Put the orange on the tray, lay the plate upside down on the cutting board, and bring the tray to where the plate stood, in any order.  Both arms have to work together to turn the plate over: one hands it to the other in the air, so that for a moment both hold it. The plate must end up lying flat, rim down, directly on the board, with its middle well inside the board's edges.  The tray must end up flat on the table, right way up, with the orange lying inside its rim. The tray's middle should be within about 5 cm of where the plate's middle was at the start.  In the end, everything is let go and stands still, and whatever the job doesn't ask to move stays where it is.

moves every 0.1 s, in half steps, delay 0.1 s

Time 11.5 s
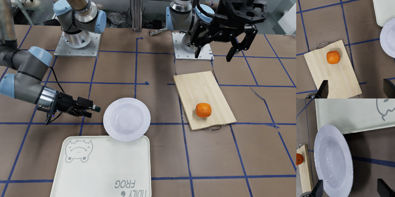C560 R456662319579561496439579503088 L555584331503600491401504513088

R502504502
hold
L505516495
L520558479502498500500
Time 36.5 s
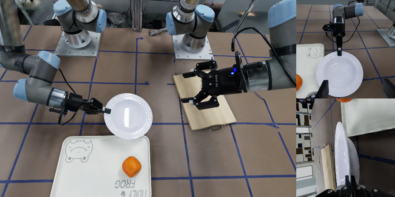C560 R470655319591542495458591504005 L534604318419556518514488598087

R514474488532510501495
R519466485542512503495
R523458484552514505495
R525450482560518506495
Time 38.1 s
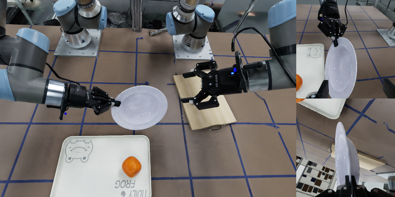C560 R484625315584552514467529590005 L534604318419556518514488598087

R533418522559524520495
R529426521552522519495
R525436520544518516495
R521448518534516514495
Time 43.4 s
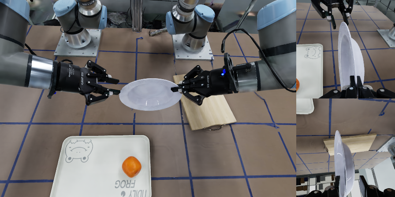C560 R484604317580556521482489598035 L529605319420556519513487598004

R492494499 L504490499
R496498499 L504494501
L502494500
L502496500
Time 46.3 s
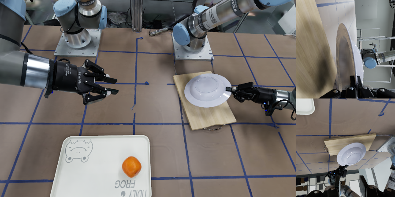C560 R483603317580556521482489598035 L603646348407518531483402507004

L499506504
L499504504
L498504502
L498504502
L498504502
L498504502
L498504502
L498504502
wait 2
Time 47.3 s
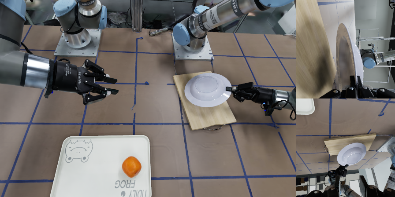C560 R483603317580556521482489598035 L603646348406517531484401505004

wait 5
L500504500
L502508498
L504518499
L504528499
L504532499
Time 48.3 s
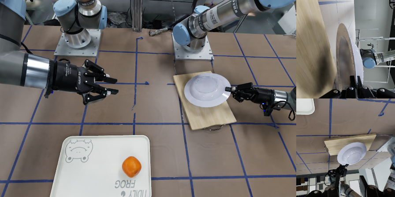C560 R483603317580556521482489598035 L603647348406517531484401505004

L504536499
L504536499498500498522
L504536499498500498522
L506534499499500496522
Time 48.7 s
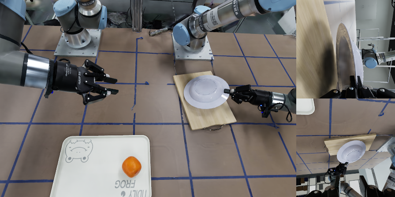C560 R483603317580556521482489598035 L603651348406517531484401505004

L506534499497500491522
L511536498496500487513
L513538496493500481500
L515540496492500474500
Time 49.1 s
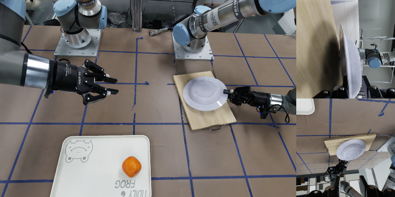C560 R483603317580556521482489598035 L604655348407520531481402506027

L515542494489500470500
L517542495488500465500
L515542494488500463500
L515538494486500463500
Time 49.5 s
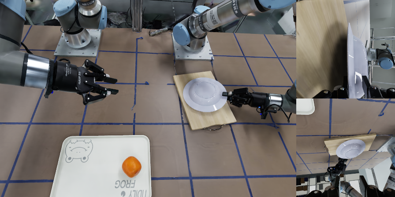C560 R483603317580556521482489598035 L605661348410532530470405510027

L515536494486500461500
L517532493488500463500
L517528493488500465500
L522520492490500474500
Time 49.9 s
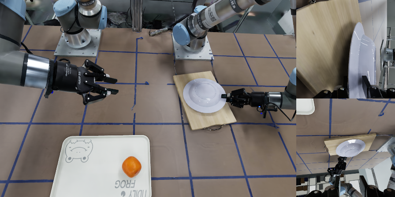C560 R483603317580556521482489598035 L607665347416546528456411514027

L524514490493500481500
L528508491496500489500
L530504489497500493500
L532496489
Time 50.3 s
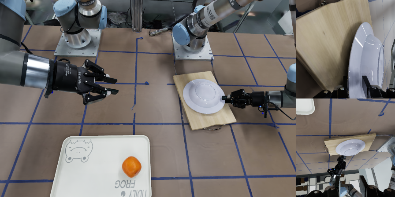C560 R483603317580556521482489598035 L609668346420554527448416517027

L535492488
L532484489
L530476489
L528470491500500500540
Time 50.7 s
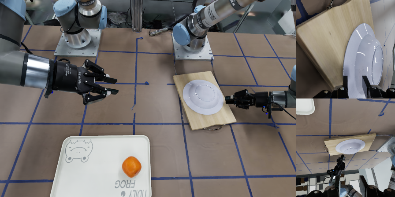C560 R483603317580556521482489598035 L613667345421555526447417517027

L528466491500500500540
L524462492500500500540
L521458493498500500540
L519456493498500500540
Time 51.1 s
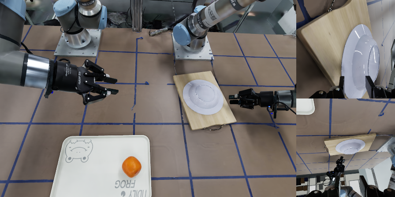C560 R483603317580556521482489598035 L616663344421555527448416517045

L519454493498500498535
L517454493498500498522
L517454495498498498522
L515458494500498498514
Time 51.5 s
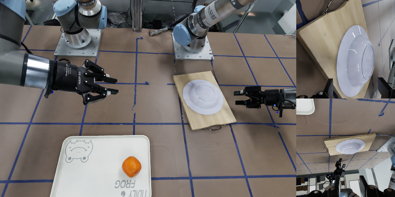C560 R483603317580556521482489598035 L618658343421555527448417518079

L513464496
L511474496
L509484497
L506490499
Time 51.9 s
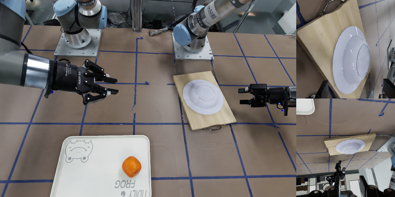C560 R483603317580556521482489598035 L619654343421555526447417517088

L504494499
L504496499
L504496499
L504496499
L502496498
hold
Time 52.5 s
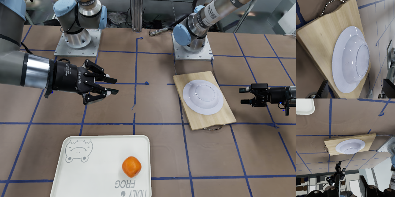C560 R483603317580556521482489598035 L619653343421556526447417517088

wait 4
R500508500502498502500
R500532500502496511500
R502570498502492523500
R503616494504490539500
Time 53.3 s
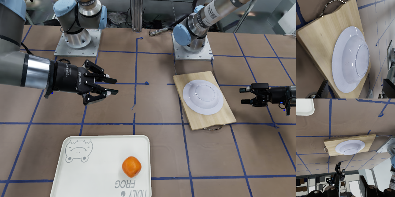C560 R483604317579557522481489598035 L620653343421556526447417517088

R502658486501488555500
R498694475499488569500
R494718463495490578500
R490730450488494585500
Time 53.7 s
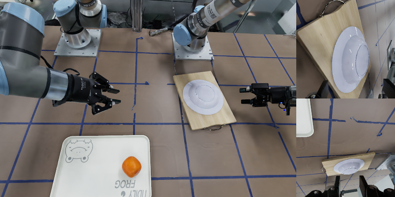C560 R483621316565572526479484596035 L620653343421556526447417517088

R489730435481500588500
R490718425475506589500
R494698418468510584500
R496672418465514575500
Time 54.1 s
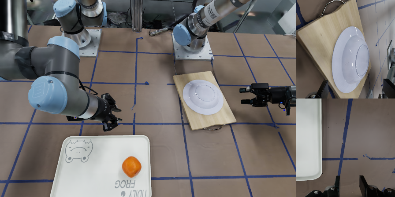C560 R482649309535591522484483597035 L620653343421556526447417517088

R499642423463516565500
R503610434467514551500
R504578450474512536500
R503548468482508523500
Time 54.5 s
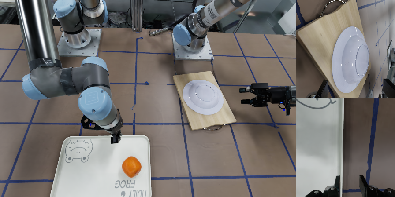C560 R482667300508599507493494600035 L620653343421556526447417517088

R503528482490504512500
R502514490495502507500
R503508496
R502504498
